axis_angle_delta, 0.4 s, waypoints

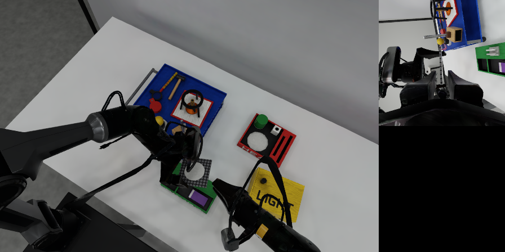R 290 -11 216, 23 93 -29, -17 -26 -95, 19. L 290 81 192, 0 -57 -82, 93 29 -21, 79. Camera 167 1 835, 34 20 -92, 52 -86 0

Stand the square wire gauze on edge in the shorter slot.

right position: -1.5 0.3 0.0; rotation: -0.14 -0.57 0.81 4.1; gripper: 1.8
left position: 0.0 0.0 0.0; rotation: 0.65 -0.54 -0.54 0.1; gripper: 3.8
